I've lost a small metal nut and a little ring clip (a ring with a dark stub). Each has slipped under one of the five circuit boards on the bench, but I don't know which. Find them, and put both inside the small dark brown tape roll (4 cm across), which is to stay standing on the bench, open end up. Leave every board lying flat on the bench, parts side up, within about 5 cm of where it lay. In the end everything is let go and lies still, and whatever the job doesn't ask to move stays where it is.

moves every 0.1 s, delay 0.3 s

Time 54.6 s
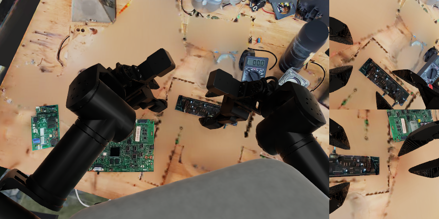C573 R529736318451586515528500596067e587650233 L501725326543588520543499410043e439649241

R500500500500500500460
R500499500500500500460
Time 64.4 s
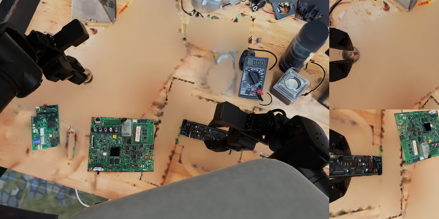C573 R532738300450586514528500596040e593650217 L443732344531594516547500412017e416626262

R494495528 L500485501
R493498534 L501485502
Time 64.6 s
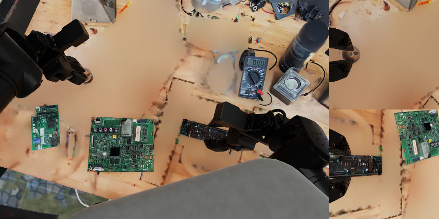C573 R532738300450586514528500596040e592650218 L443732344530594516547500412017e415625261

R493499533 L500490502
R493499529 L501495502
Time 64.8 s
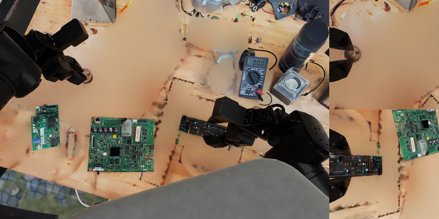C573 R531737305450586514528500596040e591650222 L443730343530594515547500412017e413625261

R496502519 L501498501
R497504513 L501498502
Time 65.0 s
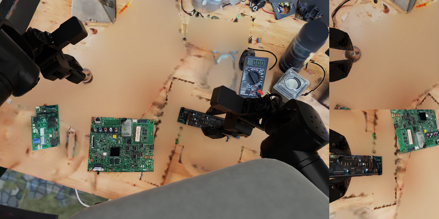C573 R530736312450586514528500596040e589650227 L443728344530594516547500412017e412624260

R499504506500500500522 L501498502
R499501503500500500522 L500498502
